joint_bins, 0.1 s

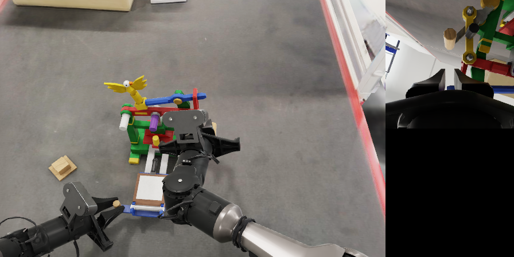R joints 54 109 -83 -72 60 80, 410 -48 226, 87 -20 -46, 6 95 -30, 13. L joints 1 91 -19 67 -46 -28, 283 159 78, 57 -65 -50, 76 66 0, 21. Camera 22 -23 795, 56 0 -83, 1 -100 0

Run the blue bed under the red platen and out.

128 128 128 128 128 128 34 128 129 127 129 128 127 0
